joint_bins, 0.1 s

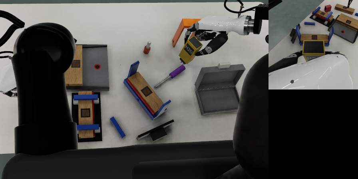R joints 77 -35 -10 60 -69 17 35, 432 -122 197, -45 62 -65, 81 59 0, 39, tips -36 116 223, -30 171 204, -40 120 159, -60 125 150, -80 130 142. L joints -96 5 79 -71 -58 32 36, 397 387 47, 38 -7 -92, -9 99 -11, 70, tips 35 101 227, 27 186 205, 41 123 159, 61 128 151, 82 134 144. Camera 5 181 879, 39 -16 -91, -6 -99 14

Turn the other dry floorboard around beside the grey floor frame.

128 128 128 128 128 128 128 0 128 128 128 128 128 128 128 128 128 128 128 128 128 128 128 128 129 127 127 134 129 127 204 128 128 128 128 128 128 128 128 128 128 128 128 128 128 128
